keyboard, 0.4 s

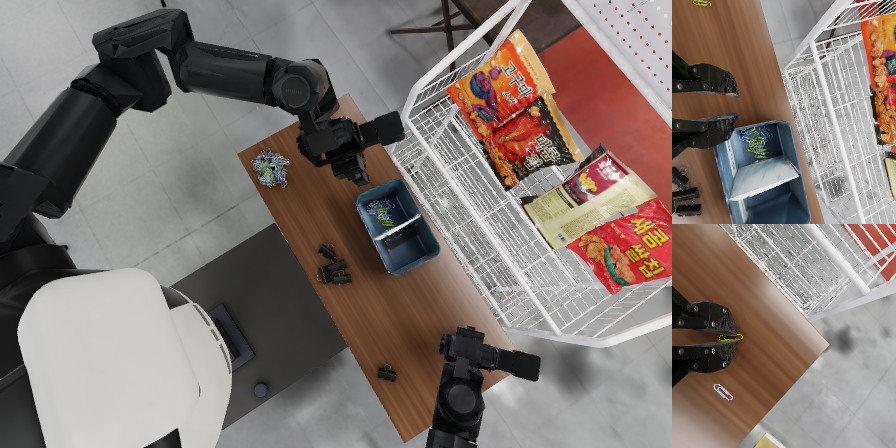R 317 969 -120, 29 95 -6, -24 1 -97, 8. L 65 859 278, 32 94 6, 21 -1 -98, 21. Camera 1002, 0 98 18, 100 0 0

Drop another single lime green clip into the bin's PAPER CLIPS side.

R> a26 r45 w43 i2 q5 l9 x8 L> a54 f32 w77 q1 j1
